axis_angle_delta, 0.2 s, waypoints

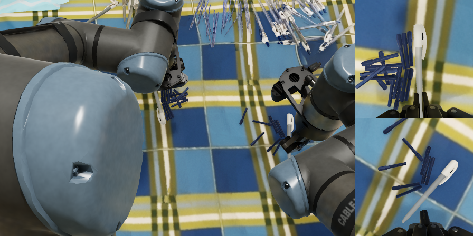R 276 -254 49, -1 0 -100, 56 -83 -1, 0. L 434 58 15, -2 11 -99, -25 96 11, 7. Camera -16 -14 844, 40 2 -91, 1 -100 -1

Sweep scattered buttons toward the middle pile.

right position: -0.7 0.4 -0.5; rotation: -0.02 0.00 -1.00 18.0; gripper: 2.2
left position: 0.8 3.5 1.8; rotation: 0.53 0.40 -0.75 0.3; gripper: 0.0
